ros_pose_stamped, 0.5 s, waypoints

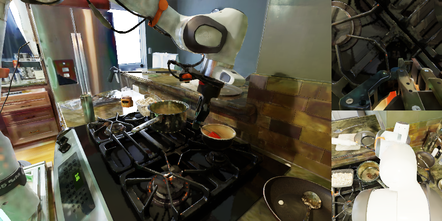R 554 -169 138, -18 18 -97, 69 72 0, 15. Camera 170 -539 394, 53 77 -36, 82 -57 -1
pose: {position: {x: 0.5542, y: -0.1695, z: 0.1383}, orientation: {x: -0.370, y: -0.920, z: -0.050, w: 0.120}}
gripper: {position: 0.0146}

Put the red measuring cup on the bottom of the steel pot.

pose: {position: {x: 0.5542, y: -0.1695, z: 0.1683}, orientation: {x: -0.369, y: -0.920, z: -0.051, w: 0.122}}
gripper: {position: 0.0004}
